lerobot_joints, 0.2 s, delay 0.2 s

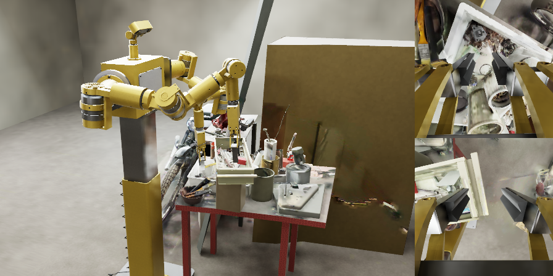R joints -5 74 53 -51 44 120 22, 541 -242 359, 8 2 -100, 18 -98 0, 54. L joints 15 98 4 -86 -80 98 38, 251 118 126, -2 18 -98, -53 83 17, 29. Camera 934 -1679 985, -32 88 -34, 94 34 0
{"right_j1.pos": -5.5, "right_j2.pos": 73.6, "right_j3.pos": 53.3, "right_j4.pos": -51.4, "right_j5.pos": 44.2, "right_j6.pos": 119.9, "right_j7.pos": 22.4, "right_grip.pos": 59, "left_j1.pos": 15.1, "left_j2.pos": 98.2, "left_j3.pos": 4.2, "left_j4.pos": -85.7, "left_j5.pos": -80.4, "left_j6.pos": 97.9, "left_j7.pos": 37.6, "left_grip.pos": 32}

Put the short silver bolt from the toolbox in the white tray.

{"done": true}
